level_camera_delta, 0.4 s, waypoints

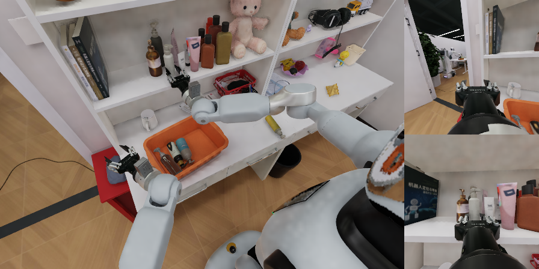R -147 499 779, -50 -14 85, 86 1 51, 41. L -352 629 401, -79 18 59, 61 7 79, 68. Camera 895, 0 79 61, 100 0 0

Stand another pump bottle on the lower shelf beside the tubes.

R494508495500499500459 L500500500500500500501
